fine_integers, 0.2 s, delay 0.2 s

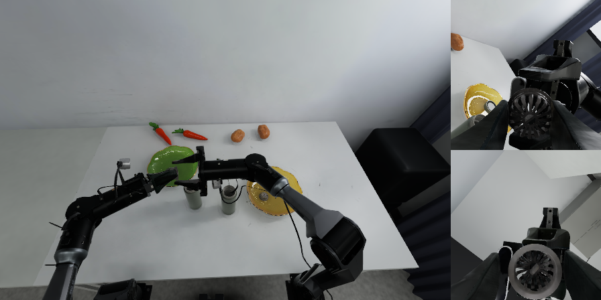R 261 103 361, 3 100 -9, -71 -4 -71, 52. L 253 120 366, 52 -85 -8, -54 -40 74, 32. Camera -69 -17 854, 64 -3 -77, -5 -100 0
26091,10269,36074,-15501,6680,5684,5202,25289,12006,36649,17329,-1601,9597,3220

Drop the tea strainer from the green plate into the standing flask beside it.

25916,10289,36073,-15537,6615,5751,3759,25294,12007,36645,17304,-1586,9599,2758
